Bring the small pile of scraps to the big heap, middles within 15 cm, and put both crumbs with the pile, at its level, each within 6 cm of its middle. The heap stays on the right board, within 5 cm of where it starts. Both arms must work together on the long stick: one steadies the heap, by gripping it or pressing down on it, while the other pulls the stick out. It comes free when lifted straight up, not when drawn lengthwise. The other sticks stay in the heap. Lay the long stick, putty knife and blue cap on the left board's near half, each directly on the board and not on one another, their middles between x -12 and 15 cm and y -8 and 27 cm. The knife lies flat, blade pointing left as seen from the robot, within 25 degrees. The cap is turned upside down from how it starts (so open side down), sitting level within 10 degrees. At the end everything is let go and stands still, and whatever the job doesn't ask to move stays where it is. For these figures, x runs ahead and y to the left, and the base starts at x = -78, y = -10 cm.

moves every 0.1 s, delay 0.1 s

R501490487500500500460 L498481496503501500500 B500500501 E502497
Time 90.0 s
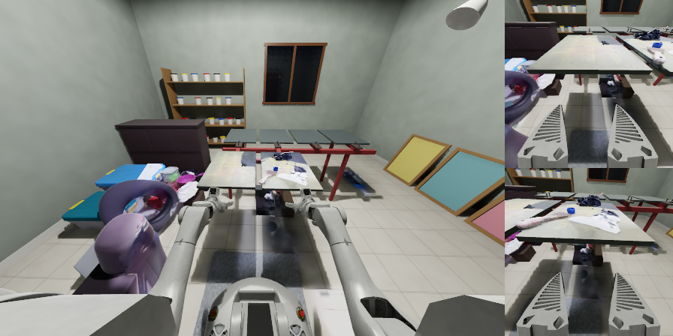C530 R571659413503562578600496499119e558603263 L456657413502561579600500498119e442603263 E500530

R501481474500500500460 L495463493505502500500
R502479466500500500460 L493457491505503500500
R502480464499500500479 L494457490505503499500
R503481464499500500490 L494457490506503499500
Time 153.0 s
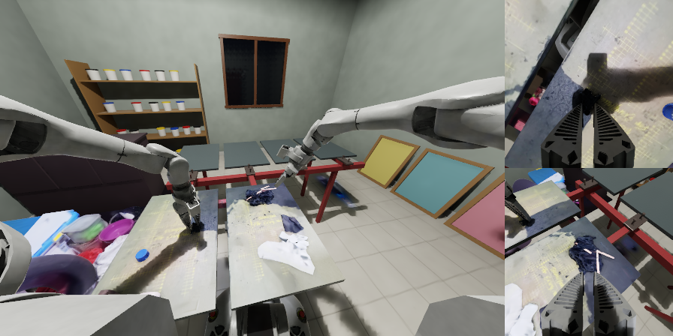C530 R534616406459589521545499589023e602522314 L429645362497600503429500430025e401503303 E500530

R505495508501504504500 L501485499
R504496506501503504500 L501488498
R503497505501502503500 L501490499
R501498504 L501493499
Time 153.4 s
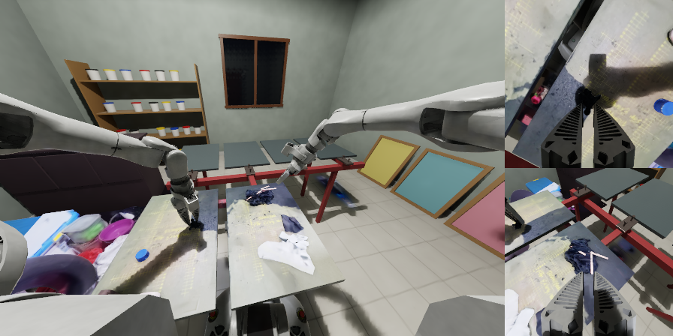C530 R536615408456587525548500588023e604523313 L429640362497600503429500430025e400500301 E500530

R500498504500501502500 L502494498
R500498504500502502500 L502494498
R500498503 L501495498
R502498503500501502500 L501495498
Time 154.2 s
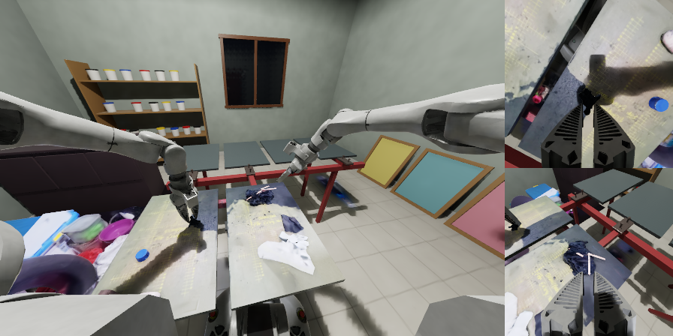C530 R537613410455585526550501587023e604524312 L429636362497600503429500430025e400498300 E500530

L501501498
L502499502
hold
hold
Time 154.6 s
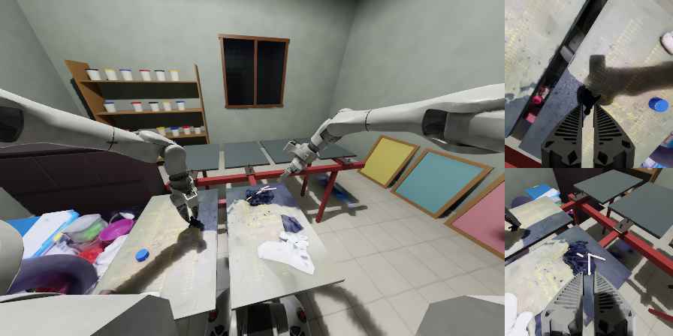C530 R537613410454585526550501587023e604524312 L430636362497600503428500430025e400498300 E500530

hold
hold
hold
hold
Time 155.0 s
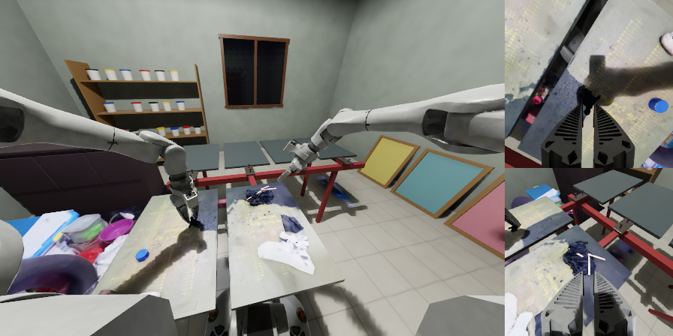C530 R537613410454585526550501587023e604524312 L430636362497600503428500430025e401497301 E500530

L500500501500499500500e501500501
L504499504500497499500e504499504
L508498509500495499500e508497507
L512498514500492498500e513497511
L517498518500490497500e517496514
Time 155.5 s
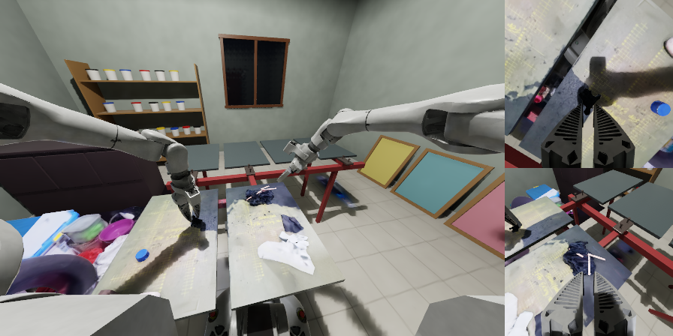C530 R537613410454585526550501586023e604524312 L433635364500600502434502425025e404496303 E500530

L520497522500488498500e522496517
L524497525501487498500e526496519
L528498527501486497500e529496519
L532497528500485497500e532497520
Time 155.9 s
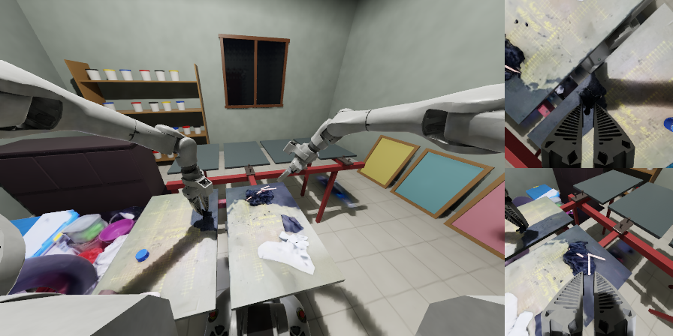C530 R537613410454585526550501586023e604524312 L446633375506600503453506412025e415495310 E500530

L536497529501484497500e536499520
L539498528501484497500e538499518
L541499526500483497500e540501517
L545499523500484497500e541503515
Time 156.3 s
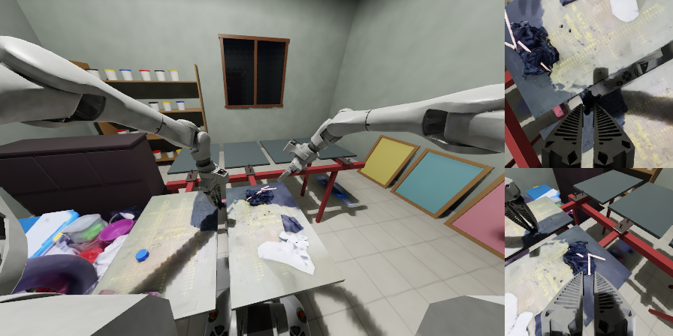C530 R537613410454585526550501586023e604524312 L460631385510599506474508404025e428494316 E500530

L547501519500485497500e542504513
L549502514499485497500e542505510
L549502509498486497500e541507508
L549503504498487498500e539507506
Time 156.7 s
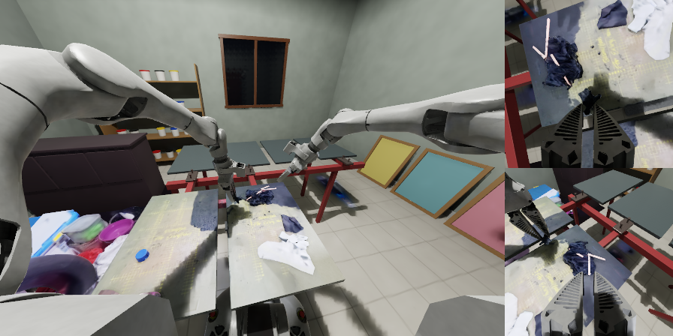C530 R537613410454585526550501586023e604524312 L481631391515599507497508400025e444496320 E500530

L547504500498488498500e537508504
L545506495497489498500e534508502
L540505492496491498500e530508501
L536505490496493498500e525507500
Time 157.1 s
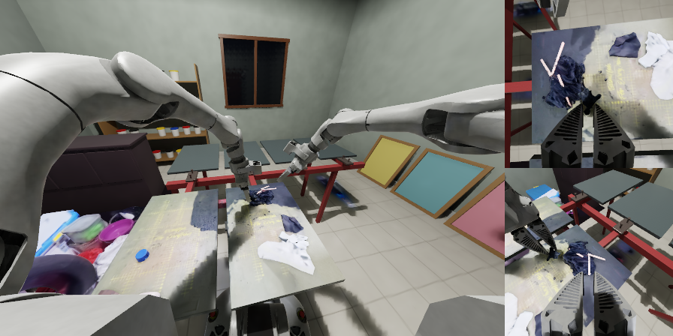C530 R537613410454585526550501586023e604524312 L501632390519598506515503401025e458498321 E500530

L529505491497495499500e520506499
L521504492498496499500e515504499
L512503494e508502499
L503502497e503501500
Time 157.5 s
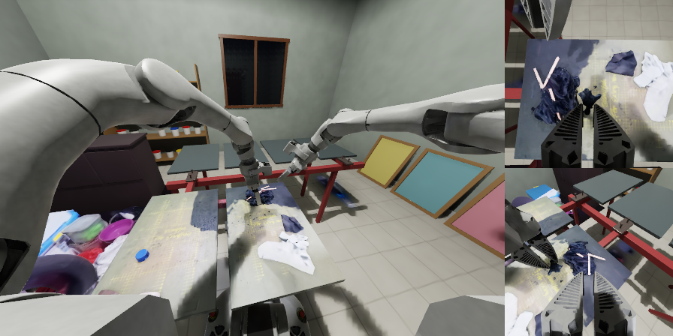C530 R537613410454585526550501586023e604524312 L509633388520598505520501402025e464500320 E500530

L501501499
L501501498
hold
L500501498
L500501498
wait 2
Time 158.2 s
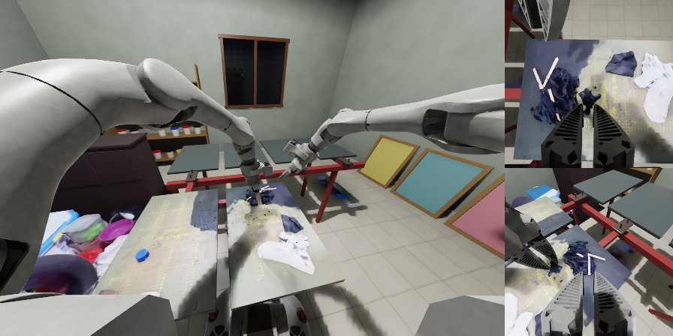C530 R537613410454585526550501586023e604524312 L509633387520598505520501402025e465500320 E500530

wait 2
L502510501499500500490
L504520502
L503524502
L502523502
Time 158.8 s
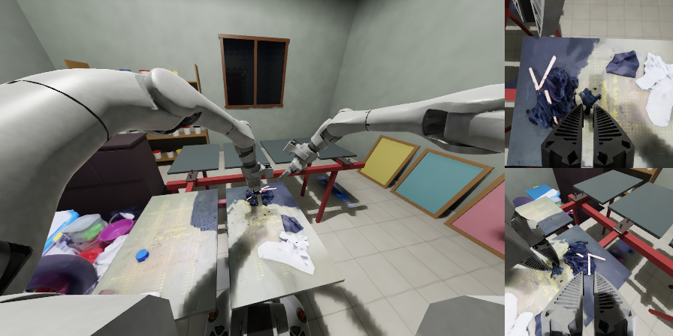C530 R537613410454585526550501586023e604524312 L510639388520598503520499402024e466505321 E500530

L501519503
L500517502
L500513502
L500510502
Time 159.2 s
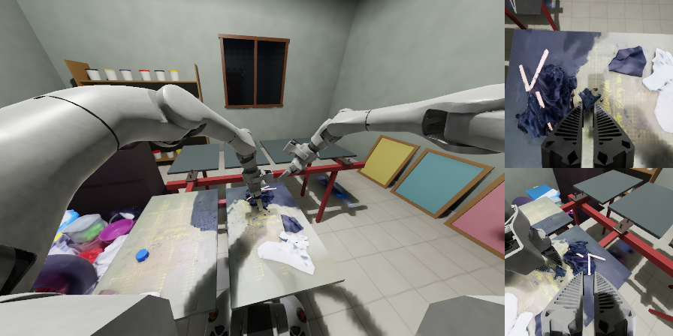C530 R537613410454585526550501586023e604524312 L511644388520598503520499402024e468509322 E500530

L499508502
L499506502
L499504503501500500514
L499503503501500500513
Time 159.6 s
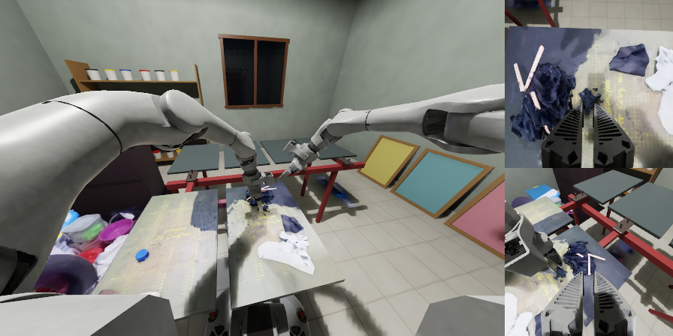C530 R537613410454585526550501586023e604524312 L511646388520598504521500402030e468511322 E500530

L499502501500500500509
hold
L500490501
L500479501
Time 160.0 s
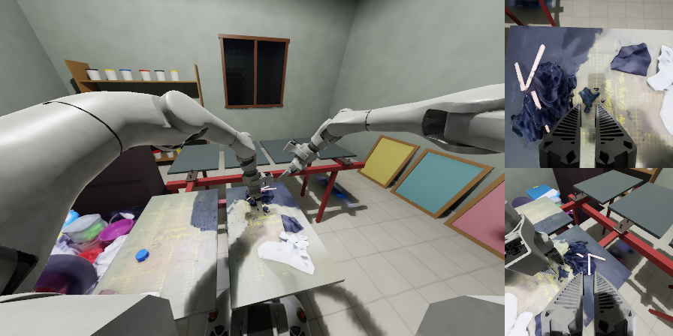C530 R537613410454585526550501586023e604524312 L511646388520598503520499402034e468510322 E500530

L499471502
L499471502
L499471506502497494490
L498471510504495489490
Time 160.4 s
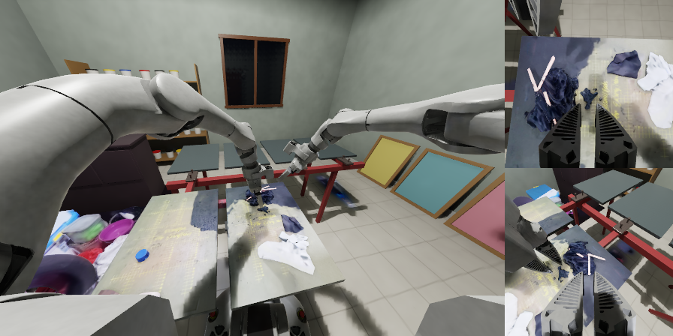C530 R537613410454585526550501586023e604524312 L511635388523597504521500402030e463504321 E500530

R498510502501501500500 L493481523504493486482
R496519503 L492492531504493485488
R493524501 L491501531504493486495
R493523502 L491503529504493487500
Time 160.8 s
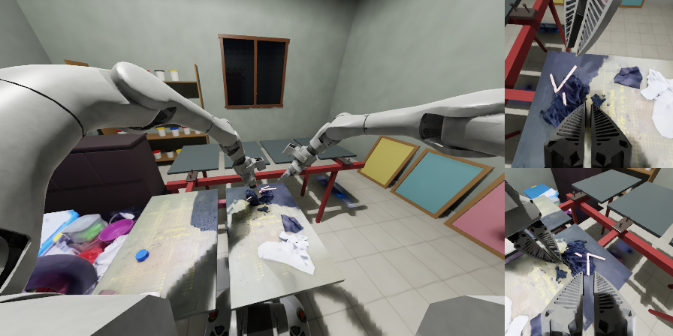C530 R536619411454585527551500586023e604527313 L509630398540591513530500405011e451502322 E500530

R493523503 L493505525502496492500
R493523504 L494507521501498496500
R495514502 L498505511
R494512503 L499508505
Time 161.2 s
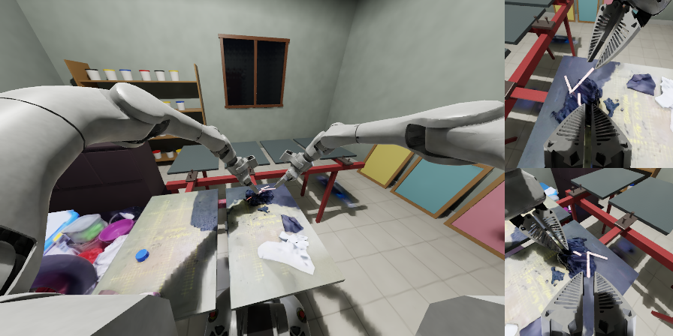C530 R534626412454585527551500586023e601531314 L506632406547587517534500406011e447508324 E500530

R493512505 L500510504
R494510503 L500509502
R494507503 L500507500
R493506504 L500506501
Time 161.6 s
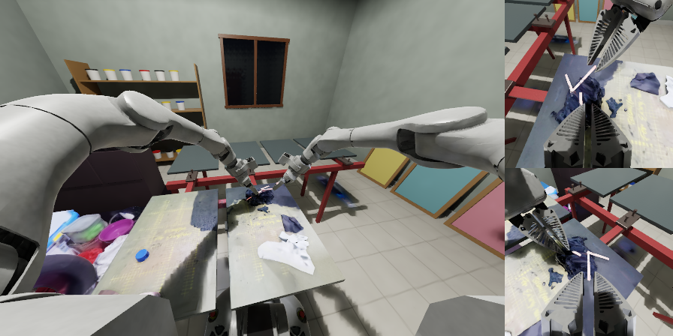C530 R532630414454585527551500586023e598534316 L506635407547587517534500406011e448511325 E500530

R494506504 L500506501
R495505503 L500505500
R495504502 L500504500
R495503502 L499504501
